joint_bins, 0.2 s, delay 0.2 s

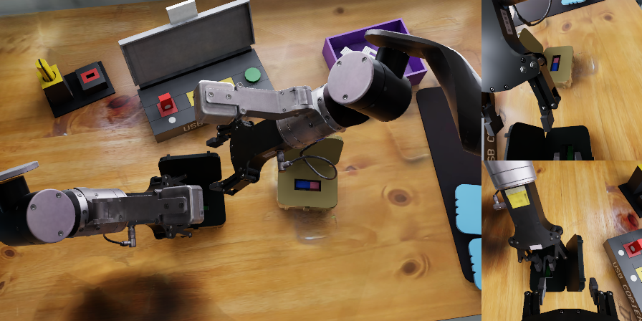R joints 84 39 -103 -96 59 23 34, 390 30 115, -3 69 -73, 100 3 -1, 59. L joints -72 64 105 -117 -35 17 -20, 348 78 52, 23 -63 -74, -96 -4 -26, 20. Camera 125 14 812, 36 -2 -93, -5 -100 0

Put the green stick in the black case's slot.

128 128 128 128 128 128 128 215 124 135 127 121 127 130 124 75
